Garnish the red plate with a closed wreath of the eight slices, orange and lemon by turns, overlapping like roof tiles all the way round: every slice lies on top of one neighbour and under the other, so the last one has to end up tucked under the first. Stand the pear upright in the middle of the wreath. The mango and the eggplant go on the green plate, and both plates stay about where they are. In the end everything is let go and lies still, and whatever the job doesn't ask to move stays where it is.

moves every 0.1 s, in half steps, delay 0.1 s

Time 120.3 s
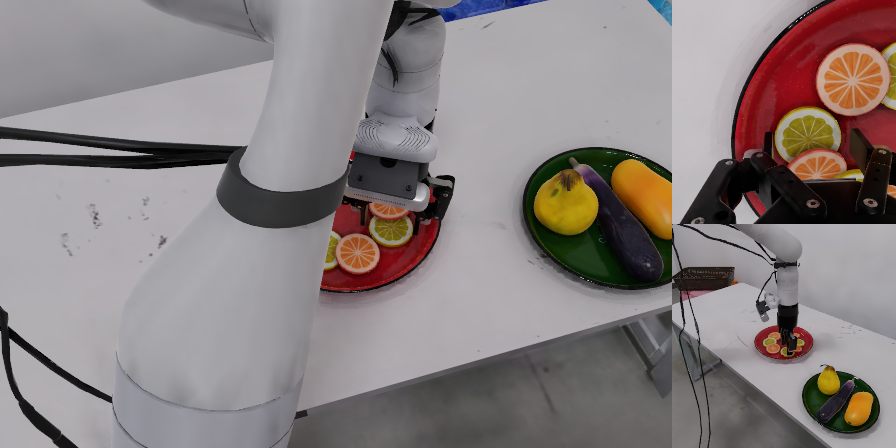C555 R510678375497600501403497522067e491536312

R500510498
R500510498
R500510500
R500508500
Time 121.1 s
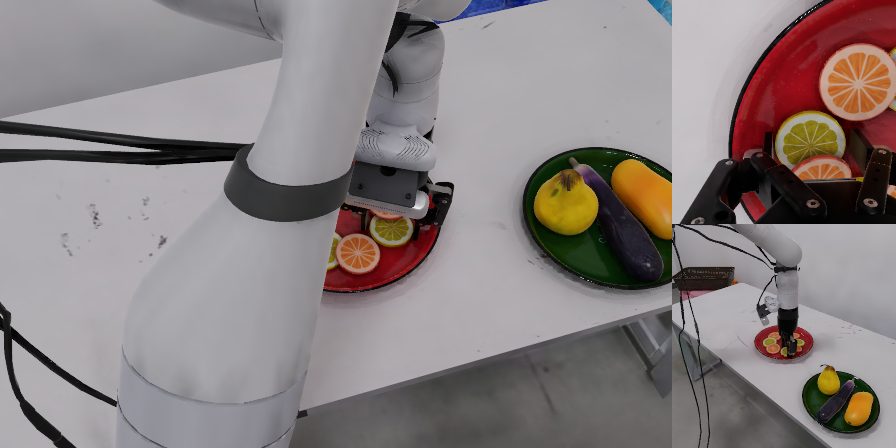C555 R510681375497600501403497522066e492537313

R500500500
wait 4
R500498500
R500496500
R500496500
hold
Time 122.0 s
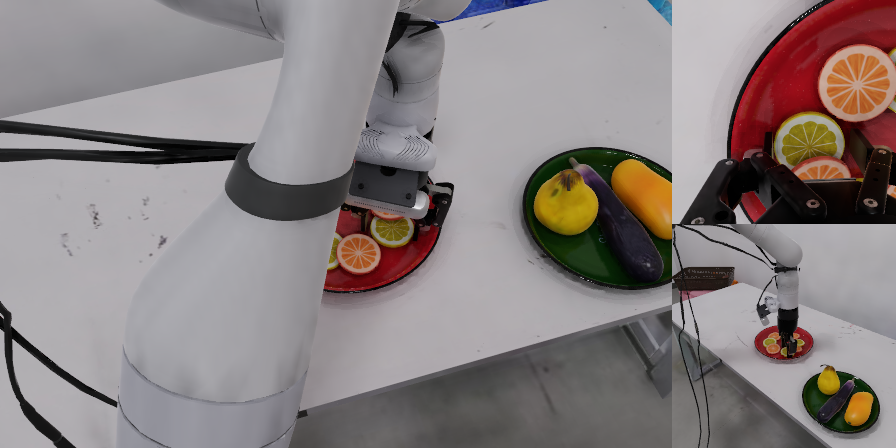C555 R510681375497600500403497522066e492537314

hold
hold
R500498500500500500482
R500498500500500500482
R500500500500500500488
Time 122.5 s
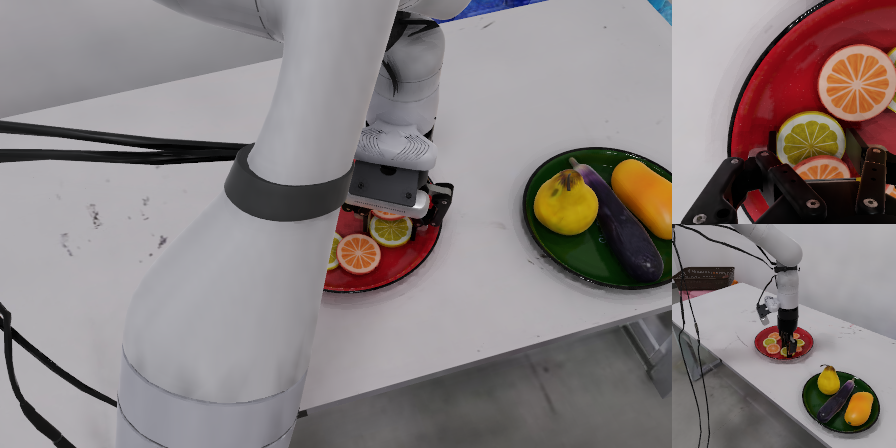C555 R510680375497600500403497522059e492537314

R500500500500500500492
R500500500500500500492
R500500500500500500492
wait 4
R500496500492500502490
R500494500483500504490
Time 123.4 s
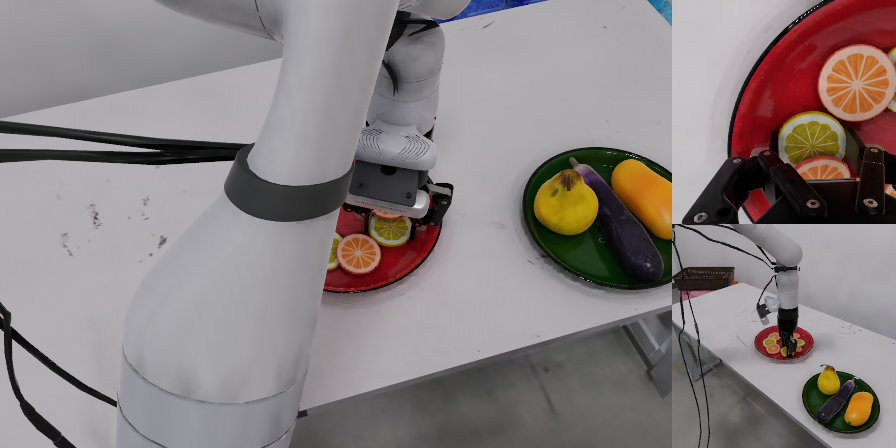C555 R510680375497600499403497522057e492538315

R500496502477500506490
R500498498475502506490
R496500493483512504490
R495504489490522502490
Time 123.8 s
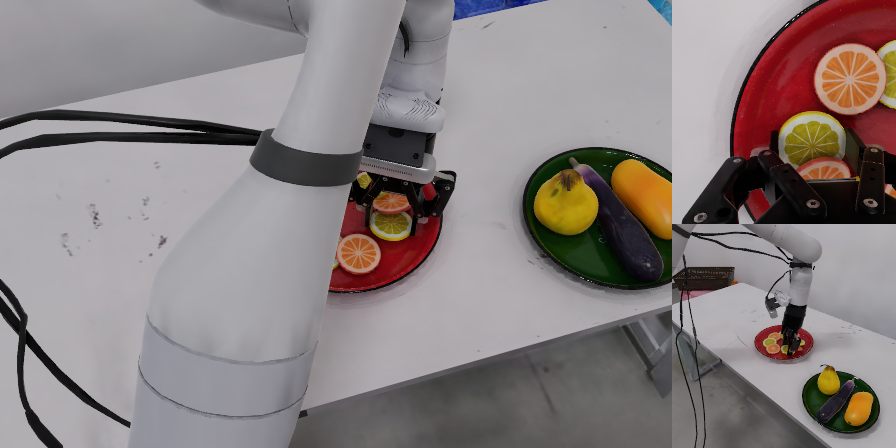C555 R510678375492599485403496525057e493544323

R497502486496526501490
R497502486500528498490
R497502488505520497490
R499500494509510496490
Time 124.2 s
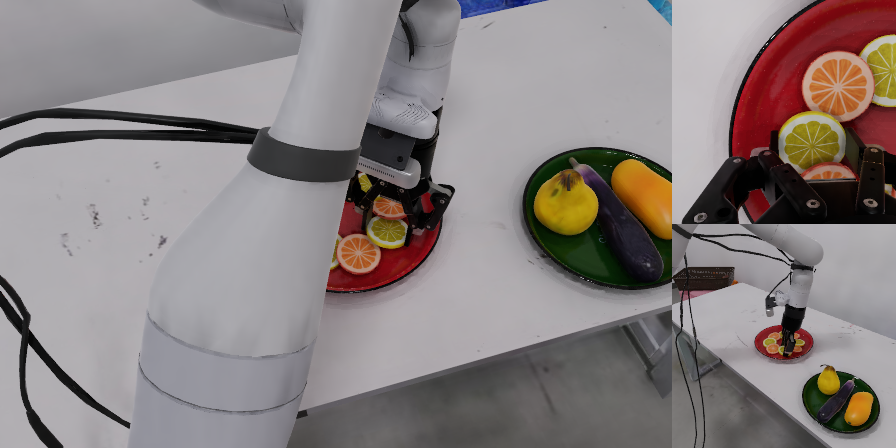C555 R508679372489598484410497543057e493544324

R500498498506504499490
hold
hold
hold
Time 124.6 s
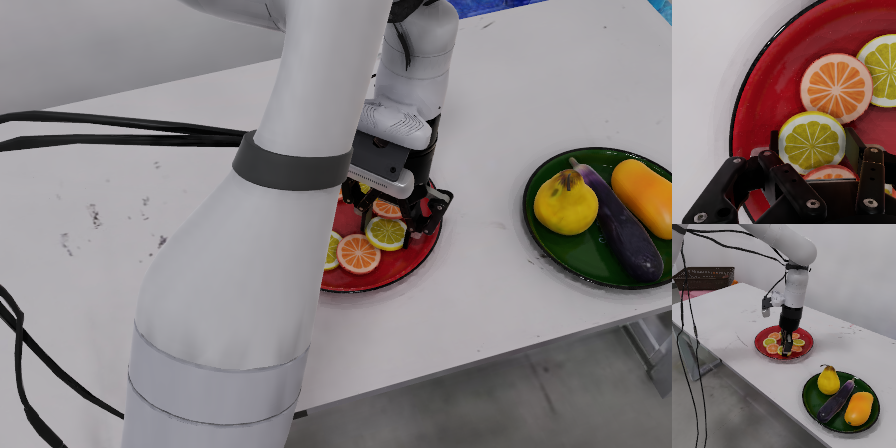C555 R508679372490599488411497545057e491542321

hold
R500500500500500500514
R500500498500500500510
R500482498500500500506
R500466500
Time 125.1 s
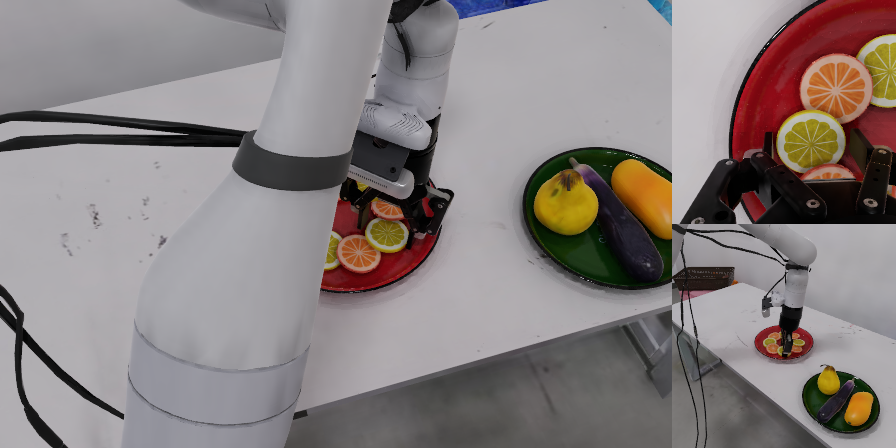C555 R508678371490599488411496545067e492541321

R511450503498490500500
R519444503496480501500
R533450506492466502500
R543460506490456502500
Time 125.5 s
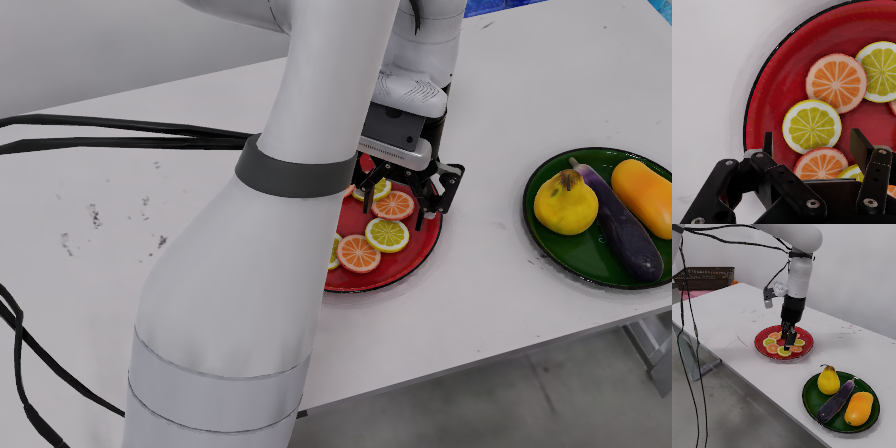C555 R511668372491598484406497535067e493541320

R551474508488454501500
R555480507488452501500
R558488508487452499500
R560490508489452497500
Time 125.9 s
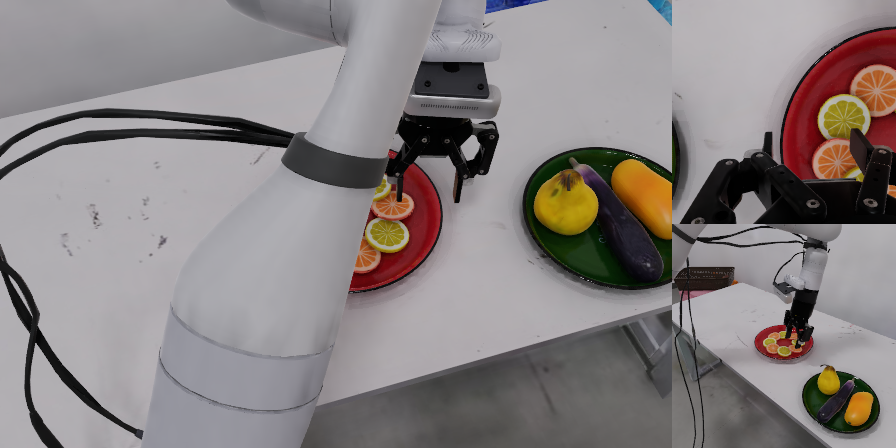C555 R522662373498597474400498499067e498548326

R558490510489452497500
R558490508489452497500
R560492508488452495500
R558490508488452495500
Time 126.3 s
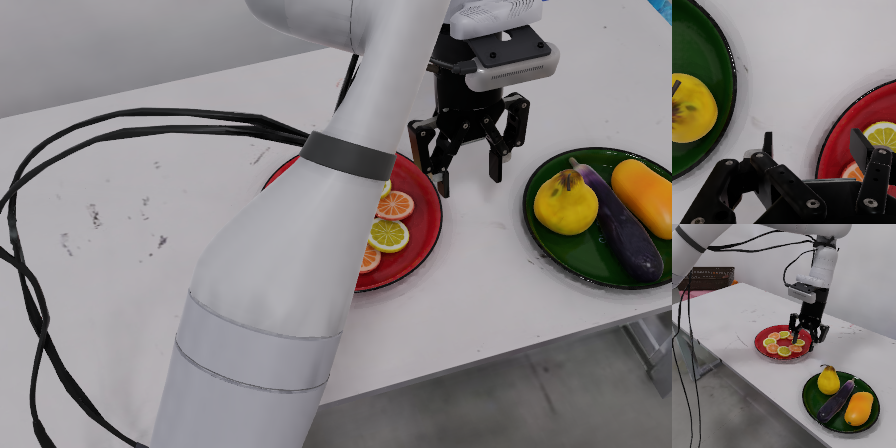C555 R535659375511594468407498463067e499554332

R558488510490452492500
R558488510492452492500
R556488511494452491500
R559486512494452491500
